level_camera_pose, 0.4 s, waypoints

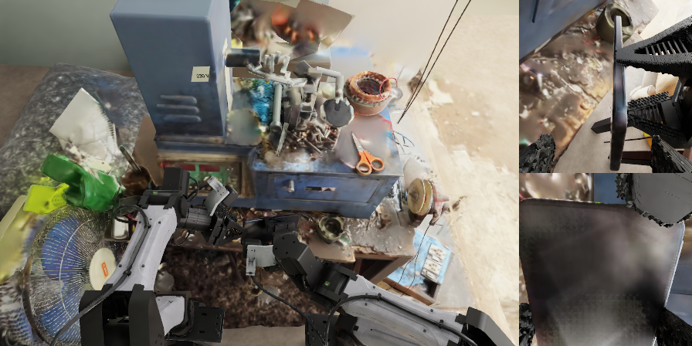R 34 754 299, -43 52 74, 7 -80 60, 75. L -40 724 305, 82 57 9, 43 -50 -75, 62. Camera 873, 2 84 54, 100 -2 0
R509688325457552574507420560075 L490681326582557509543450425062

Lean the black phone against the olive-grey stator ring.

R509688325457552574507420560035 L499686328584553508540449424062
